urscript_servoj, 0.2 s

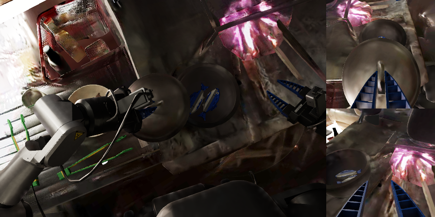R joints 31 -32 -33 -103 64 -56 6, 299 -401 152, 85 41 -34, 44 -90 0, 46. L joints -50 52 -38 -112 -91 -63 -59, 356 -13 217, 5 -73 -69, -100 -6 0, 13. Camera 183 9 1001, 19 -7 -98, -32 -95 0
servoj([0.5451, -0.5582, -0.5828, -1.8039, 1.1129, -0.9779, 0.1126]) # right
rq_move(140) # right
servoj([-0.8753, 0.9137, -0.6582, -1.9597, -1.5952, -1.1018, -1.0327]) # left
rq_move(221) # left

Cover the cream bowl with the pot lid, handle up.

rq_move(137) # right
servoj([-0.8291, 1.0180, -0.6074, -1.8836, -1.5002, -1.1635, -0.8835]) # left
rq_move(255) # left
